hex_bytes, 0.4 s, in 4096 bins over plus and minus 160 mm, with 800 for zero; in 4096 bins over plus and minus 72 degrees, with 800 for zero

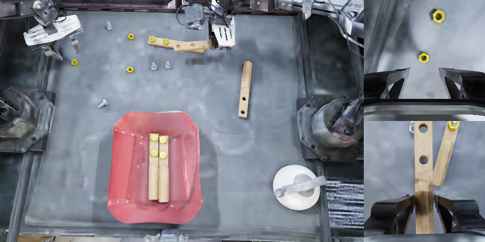R 94 745 488, -26 97 -2, -9 0 100, 26. L -350 764 462, 0 100 0, 91 0 41, 43. Camera 831, 0 95 30, 100 0 0

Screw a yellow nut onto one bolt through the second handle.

A3676E8E17FD7F880CFFF80E803A167FB8047F24AF
